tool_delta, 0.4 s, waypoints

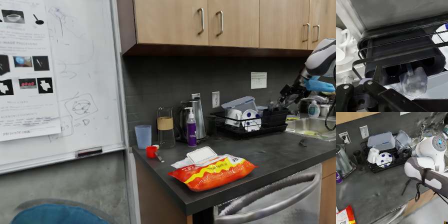R 647 133 1003, -22 82 52, -97 -16 -16, 89. Camera 333, -1 14 99, 100 6 0

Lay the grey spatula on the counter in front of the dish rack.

R450510531491462467499
